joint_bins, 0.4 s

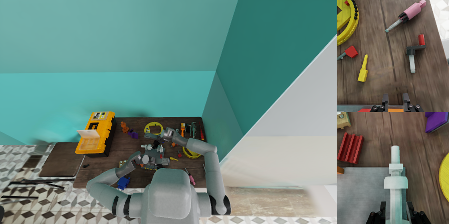R joints 81 8 -93 -71 55 48 30, 453 145 112, 6 49 -87, 99 -14 -1, 34. L joints -35 55 52 -132 -10 47 -57, 273 43 117, 4 -57 -82, -98 12 -13, 24. Camera -48 -1 1192, 64 1 -77, 0 -100 -1

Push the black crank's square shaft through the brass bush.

128 128 128 128 128 128 128 124 156 116 132 135 123 120 153 83
